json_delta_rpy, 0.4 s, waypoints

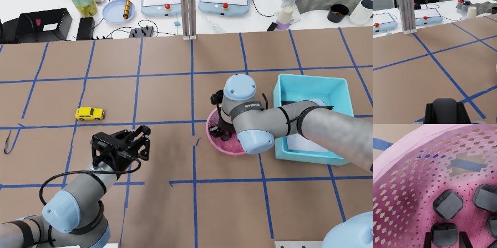R 474 -125 31, -1 0 -100, 21 -98 0, 30. L 433 145 190, 80 -41 -44, -45 -89 2, 25. Camera 167 -10 806, 42 4 -91, -2 -100 -5

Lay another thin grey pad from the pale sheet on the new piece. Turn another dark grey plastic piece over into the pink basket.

{"right": {"position": {"x": -0.9, "y": 28.2, "z": 62.8}, "rotation": {"roll": 19.4, "pitch": 11.4, "yaw": 11.2}, "grip": 0.35}, "left": {"position": {"x": -4.0, "y": -72.2, "z": -2.0}, "rotation": {"roll": -8.1, "pitch": -17.1, "yaw": -0.4}, "grip": 0.00}}
